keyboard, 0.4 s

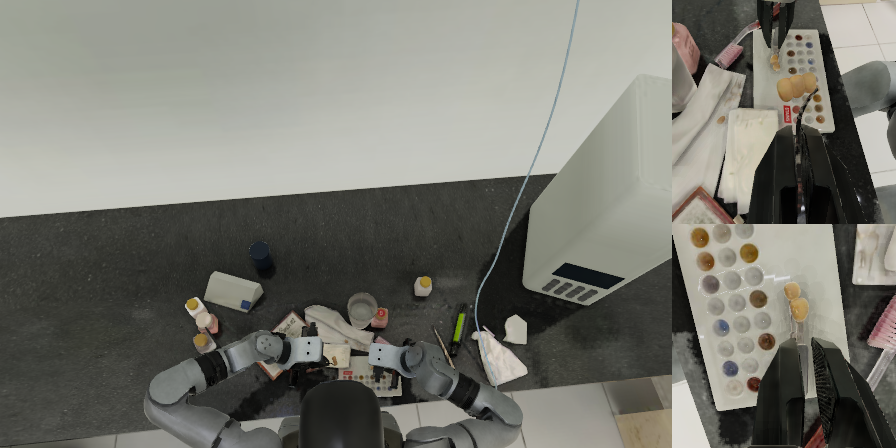R 127 1053 180, -38 92 6, 16 0 99, 7. L -16 965 174, 76 64 -7, -5 -4 -100, 2. Camera 1084, 1 88 48, 100 -1 0

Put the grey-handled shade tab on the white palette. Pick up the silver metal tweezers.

R> f1 x7 L> d3 r4 w3 l3 x2
